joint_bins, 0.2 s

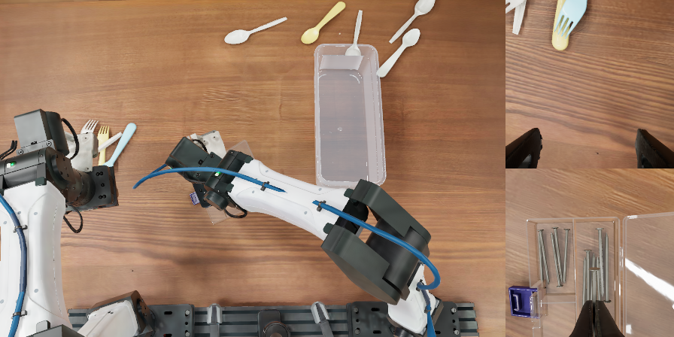R joints 57 119 82 -37 11 33, 277 100 52, 31 12 -94, 37 -93 1, 2. L joints 16 74 57 -63 1 8, 228 315 146, 15 3 -99, 16 -99 0, 60. Camera 33 31 901, 30 0 -95, -2 -100 -1

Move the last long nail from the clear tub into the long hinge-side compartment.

128 131 124 134 128 127 0 128 128 128 128 128 128 162
